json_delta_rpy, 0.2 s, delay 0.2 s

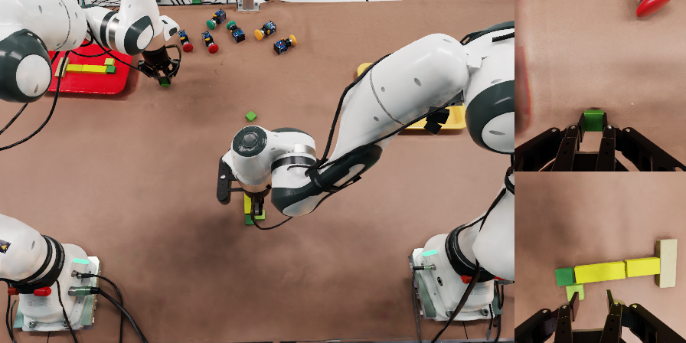R 167 -15 46, 1 -3 -100, 100 -5 2, 44. L 616 295 27, -2 0 -100, 1 -100 0, 27. Camera -179 -14 1016, 41 0 -91, -2 -100 -1

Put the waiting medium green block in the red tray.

{"right": {"position": {"x": 27.5, "y": 4.3, "z": 3.2}, "rotation": {"roll": 0.6, "pitch": -0.3, "yaw": -4.5}, "grip": 0.51}, "left": {"position": {"x": 17.2, "y": 22.5, "z": 5.5}, "rotation": {"roll": -0.1, "pitch": -0.8, "yaw": -0.9}, "grip": 0.00}}
